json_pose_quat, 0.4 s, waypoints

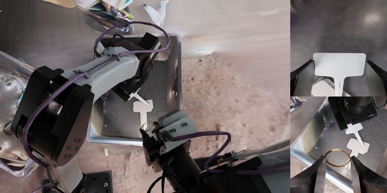R 99 1 264, 90 36 -25, 36 -93 -7, 31. L 297 40 52, 29 27 -92, 69 -72 0, 62. Camera -5 24 720, 37 -5 -93, -13 -99 0
{"right": {"position": [0.099, 0.001, 0.264], "rotation": [0.138, -0.781, -0.126, -0.596], "gripper": 0.031}, "left": {"position": [0.297, 0.040, 0.052], "rotation": [0.074, -0.909, -0.364, -0.187], "gripper": 0.062}}

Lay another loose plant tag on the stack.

{"right": {"gripper": 0.024}, "left": {"position": [0.271, 0.017, 0.080], "rotation": [0.027, -0.961, -0.182, -0.206], "gripper": 0.021}}
